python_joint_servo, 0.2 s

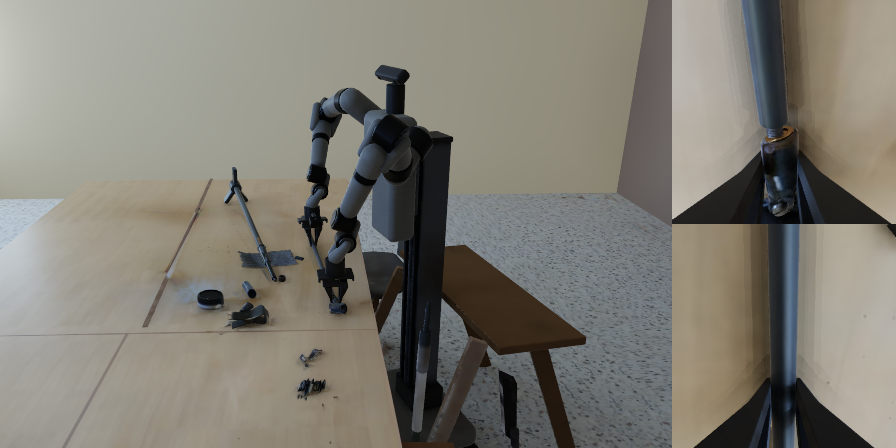R joints -38 76 -87 -131 9 42 -17, 208 -180 16, 4 19 -98, 99 -17 0, 15. L joints 40 148 24 -142 36 19 -20, 285 270 14, 0 1 -100, -97 24 1, 20. Camera 822 1764 833, -32 -88 -34, -94 34 0
right.servo_j([-0.664, 1.331, -1.527, -2.290, 0.150, 0.726, -0.292])
right.gripper.move(0.015)
left.servo_j([0.695, 2.579, 0.414, -2.483, 0.620, 0.338, -0.350])
left.gripper.move(0.020)

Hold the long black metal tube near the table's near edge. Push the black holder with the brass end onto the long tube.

right.servo_j([-0.660, 1.324, -1.524, -2.279, 0.148, 0.712, -0.299])
right.gripper.move(0.000)
left.servo_j([0.701, 2.584, 0.412, -2.476, 0.609, 0.332, -0.348])
left.gripper.move(0.000)
